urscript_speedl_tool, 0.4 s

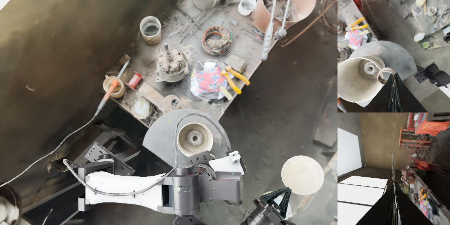R 337 667 -160, 69 -8 72, 12 99 0, 3. L 121 662 -83, 38 92 12, 37 -3 -93, 5. Camera 982, 0 99 10, 100 0 0

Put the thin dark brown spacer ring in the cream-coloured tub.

speedl(in_tool([0.000, 0.000, 0.000, 0.00, 0.00, 0.00]), a=5) # right
rq_move(255) # right
speedl(in_tool([-0.007, -0.122, 0.011, 0.13, -0.11, 0.14]), a=5) # left
rq_move(255) # left
